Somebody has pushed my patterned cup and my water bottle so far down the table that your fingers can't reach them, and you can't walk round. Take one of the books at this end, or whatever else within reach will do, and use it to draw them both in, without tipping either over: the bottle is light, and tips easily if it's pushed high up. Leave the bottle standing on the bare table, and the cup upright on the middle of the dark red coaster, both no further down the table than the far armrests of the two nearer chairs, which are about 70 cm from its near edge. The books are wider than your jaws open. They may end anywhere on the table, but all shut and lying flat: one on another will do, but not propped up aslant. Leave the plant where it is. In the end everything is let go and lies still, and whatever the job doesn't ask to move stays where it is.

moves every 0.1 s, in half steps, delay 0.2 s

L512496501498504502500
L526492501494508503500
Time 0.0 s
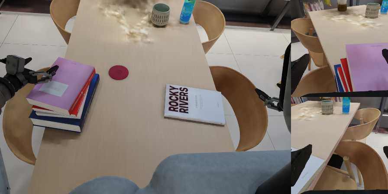C552 R621636372467527590594501534101e644645217 L425640385530529591595497470101e438649239

R498502498502498496500e526472489 L556480505489518509500
R497504496503494492500e534462484 L580470506484526512500e430428510
R494516487504486484495 L606466507480534516495e413402519
R494516483509482477495 L618476505475538521495
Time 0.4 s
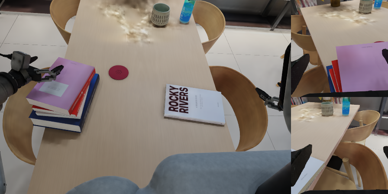C552 R620636372466525591594499535101e646643216 L432638386536536586592498462101e433644241

R495524477512478469491 L631488502477540521493
R491526473514474466493 L631496500481540522495e434384558
R491528473515472464490 L632514494481542522494e447386568
R493526473515472462493 L628524492481542522500
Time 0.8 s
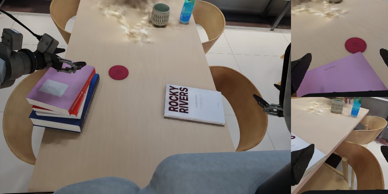C552 R618639368456525586583476549092e652635213 L459634386552555565577501437094e417623251

R493524473517472462491 L630528492481542520494
R491524473517472464494 L626528495483542522500e492414610
R491526475515472464491 L624538493485544526495e505424622
R491524475515472464493 L630548490486550531500e523436636
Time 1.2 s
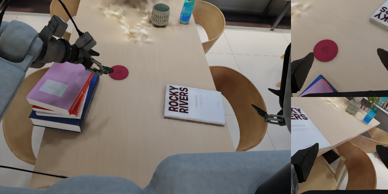C552 R615643363447527580565451559083e655630213 L481638385559567545560502420089e412608266

R491522473517472462490 L628562488488554535500e541460644
R491522473517472462493 L614566488492550533500
R491522475517472464491 L602568490494546532500
R491522475517472464494 L604570487494548530500
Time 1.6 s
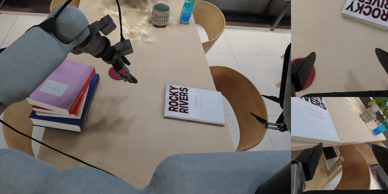C552 R613648357440533572536430562073e659627214 L505649382554582519529503404086e417599290

R493524477518472466492 L590560489495542526495
R494524481518470468495 L574554491495534524495e574462590
R500528486520470472500 L549536498496522516500e553458561
R499530490519468474500 L528524501499514512500
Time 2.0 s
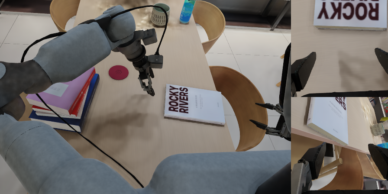C552 R611652352435541564503417556064e662625215 L524662379540592501498502400084e431597311

R503534492519468476500 L507512505499506506500
R503532494521468476500 L504504500
R500546480513468475500e600296569 L498500504e500468502
R499546476511470479500e562358568 Le500462502
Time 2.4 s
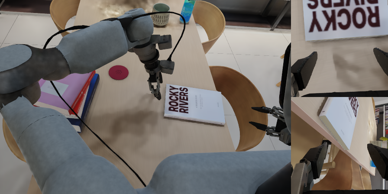C552 R611657351430543557478411540062e668618221 L530666378534594496488500401081e438591319

R500534482506480487500 L491500505
R507520491503490490500
R502506498502494496500
Re505484511 Le500478502
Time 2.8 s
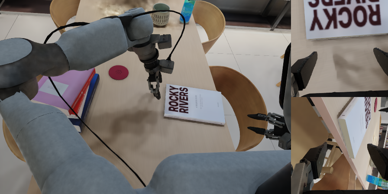C552 R611663348427548548461412527062e681593230 L530666379533594496488500401081e438588320

Le500478502
hold
hold
hold
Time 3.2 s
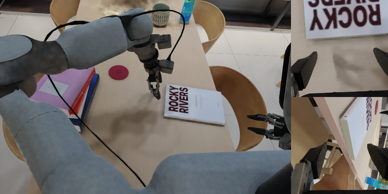C552 R611664348426548547460412526062e681591232 L529666379534594496488500401081e438586320

L504508499
L504516499
L508536497
L510550497e509508507
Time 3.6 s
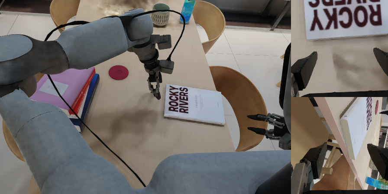C552 R611664348426548547459412526062e681591232 L530667379534594496488500401081e438586320

L521546495e517504512
L529534494
L543518495500502500500
L551510496500504500500
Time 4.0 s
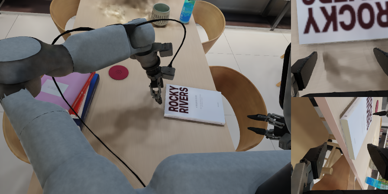C552 R611664348426548547459412526062e681591232 L533674379534594496488500401081e441588322

L555502499500508500500
L559500499500510500500e546484532
L554500501498510500500e547480530
L548500502500510502500
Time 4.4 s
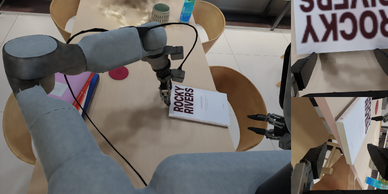C552 R611664348426548547459412526062e681591232 L543676379533594495485500401081e447588326

L534500502500508500500
L524500501
L508500501
L504500499e506490503
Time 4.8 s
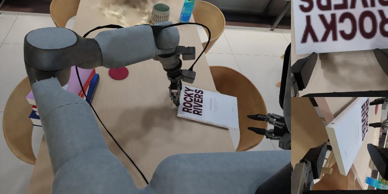C552 R611664348426548547459412526062e681591232 L552676379533594493478500402081e455586331

Le504490502
hold
hold
hold
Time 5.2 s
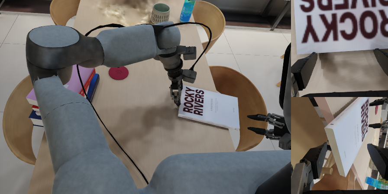C552 R611664348426548547459412526062e681591232 L552676379533594493478500402081e456585331

R496506503
R489510505498500498500
R479522507497500496500
R469530510495498493500e516472550
R463534509495498495504e519470561 Le506478503
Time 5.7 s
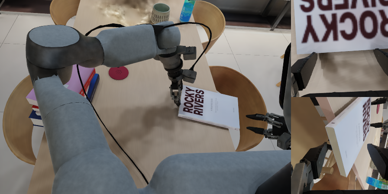C552 R611665350427549547458413526062e682591235 L552676379533594493478500402081e456585331

R463530509497498496500 Le508474503
R462528511
R460526513
R462520513500498504500
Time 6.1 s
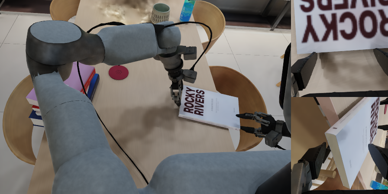C552 R604671353429553546455415528065e685587245 L553676379533594493478500402081e456582332

R466514514501498506500
R479498509506500513486 Le508474503
R485480504510500519485 Le508472503
R492470501513500524469
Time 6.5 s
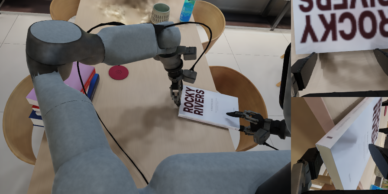C552 R598674357427550546457413526065e686586254 L552676379533594493478500402081e456582332

R496468500515500526477
R498474498511500524463 L500496498
R500482498510500519474 L496494500500498500500
R498486500508500515473 L484482500500490500500e487468490
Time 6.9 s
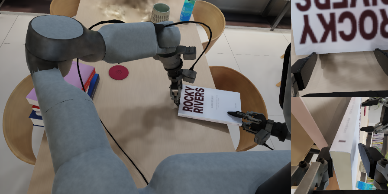C552 R596668357420532551472405517033e686586255 L552676379533594493478500402081e457579332

R503502494503500508478 L474474501500484500500e478460485
R503506494500500502480 L462466501500482502500
R505508495498500500482 L455464503500480502500
R503498494498500500482 L459462505502480500500
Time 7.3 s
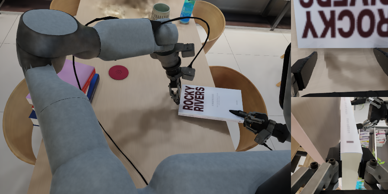C552 R595663358417520552483402510019e687586258 L548671379533594495487499401081e453574329

R503488494498500500482 L461462503502482500500e471454472
R502482496 L472472501500486500500e486448480
R500480498 L473482505502490502500
R498484502 L483494504
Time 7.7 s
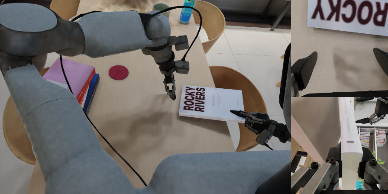C552 R596662357417521552482402511019e687586256 L543665379534594499499499400081e447570325

R498486504 L492500501e502484496
R498488504 L494502501e504486499
R498488504 L494502501
R498488504 L496502501
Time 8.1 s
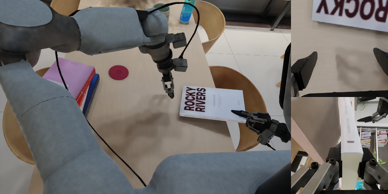C552 R596661357417522552481403512019e686586254 L541663379534594501502500400081e446566324

R498488504 L496502501
R498490502 L496500501
R498494502
hold
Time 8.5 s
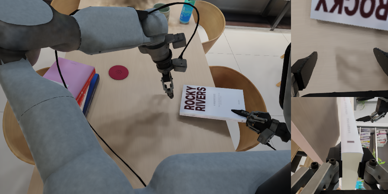C552 R596660357417522552482402512019e686586254 L540664379534594501502500400081e447565324

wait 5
R497498510 L493496505500496498500
R494496519498502502490 L487490510500492496500
R489492543494508503490 L469480524501480492500e477478477
R484488561491512505490 L458470533503472490500e468474466
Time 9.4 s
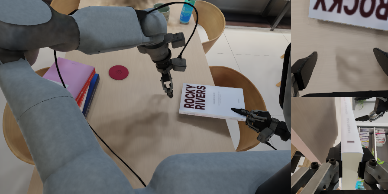C552 R595659358417521552483402512019e686586255 L539663380534594501504500400081e445564322

R474482583485514508490 L438462545505464489492
R470482597478516511490 L434458546504458484492
R468482611474518517490 L433460552504456484490
R469484617468520518490 L437464555506458487494e463490457
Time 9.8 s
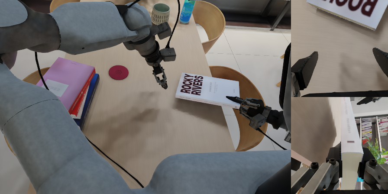C552 R591657372422521558491403523019e686586265 L530657387541591512525501403078e438562316

R473486620463520520490 L438472559505460489492e476482467
R477482618465522522490 L432476564507460493494
R484482617465524524490 L431482570509458495492
R486482613463524526490 L437482571509458495494
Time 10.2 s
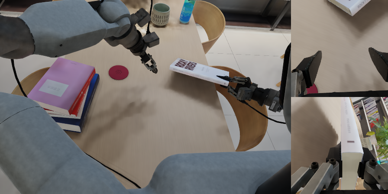C552 R585653396428525565512412547019e683583285 L518650399543586528553501415068e430562308

R490480612462524528490 L441484569507460495492e499492496
R494476612464524530490 L437484571507460495494e504486499
R498478611466526530490 L430484576508460497492
R501482609466526528490 L434484575509460495494
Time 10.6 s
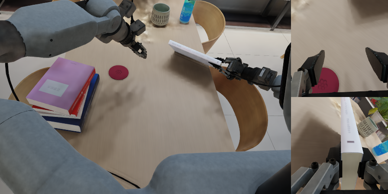C552 R582650418435530569539434565019e677581302 L506646413536582545576502435060e428563305

R501486605468524530490 L439486573509460495492
R505486607472526533490 L439484571509460495494e518488516
R511492604474528531490 L439484571509460495492e524482521
R512494602476528531490e453512555 L432484574508460497494
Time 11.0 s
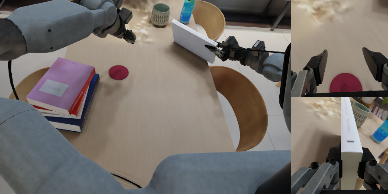C552 R581646439441533573564463568019e669581314 L493643428524578558591502460051e429564307

R511494592478524530490 L442486565506466497492
R512496582483522526490 L451490556506470497494
R513496560490516517490 L467492540504478497500
R509498539493510509490 L479496526502486498500
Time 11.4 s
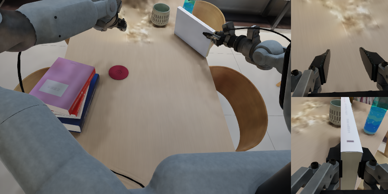C552 R582645458448534578581492558019e660584324 L481640441509574567599501485043e433562311

R506498519497504506490 L488498513502494500500e511490507
R503500506 L497500506e508488503
hold
hold
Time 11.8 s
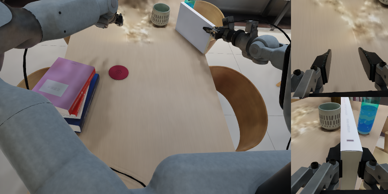C552 R583644465451534580585500553019e657586328 L478639446504572569600500493041e435562313

hold
hold
hold
hold
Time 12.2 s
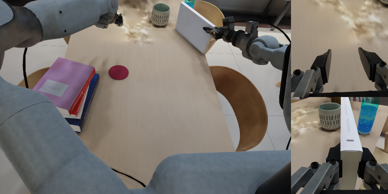C552 R583644465450534580585500553019e656586328 L478639446504572569600501493041e436561313

hold
R497500510
R491500521
R482500548
R477498570498502500490
R473498585 Le508482501
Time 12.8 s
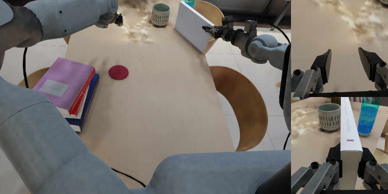C552 R582644468450534580585500553019e653587330 L478639446504572569600501493041e436561313

R475498592 Le508480501
R478498582 L496498500
R483498572
R485498553500504502490
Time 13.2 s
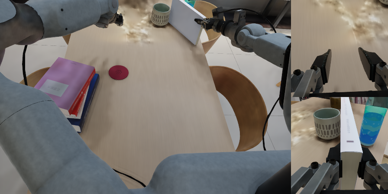C552 R574644483449535579584500554019e637591340 L478639446504572569600501493041e437559313

R483498536498502504490
R480498516497496506490 Le510482501
R474498501497492506490 Le510480501
R460498485498486504490 L500500504
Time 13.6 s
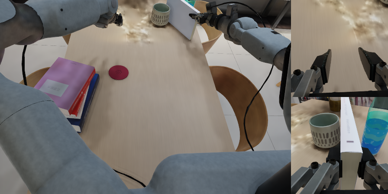C552 R569644492449535578584502554019e622596346 L477639446504572569600500494041e437559313

R447496475500484502490 L501504508
R437498468500480500490 L503508523
R434498464500478500490e485488504 L506510533
R432496461500478500490 L507512545
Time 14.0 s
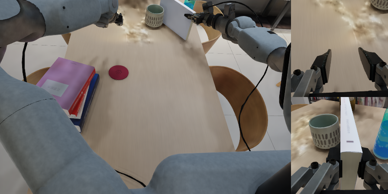C552 R560644488440534572578505563019e617597347 L478639448504572569600501493041e440558315

R434498460500476498490 L506514553500498498500
R437498456500476498490 L502512553
R437498456500478500490 L500512546
R443500453500476500490 L500508534
